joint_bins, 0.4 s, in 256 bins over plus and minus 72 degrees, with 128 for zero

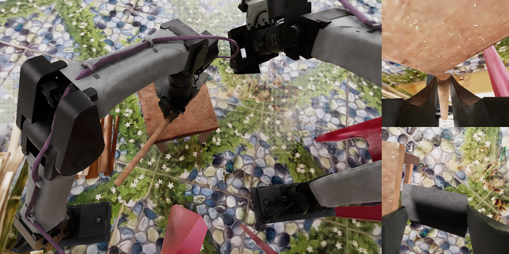R joints 13 98 70 -25 -4 -5, 405 -205 368, 56 20 -80, 33 -94 -1, 75. L joints -47 135 115 -77 1 -7, 263 21 309, -10 9 -99, -64 -77 0, 16. Camera 59 3 832, 30 -7 -95, -9 -99 4

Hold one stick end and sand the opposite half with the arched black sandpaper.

128 128 128 128 127 128 102 111 124 118 135 124 188 0
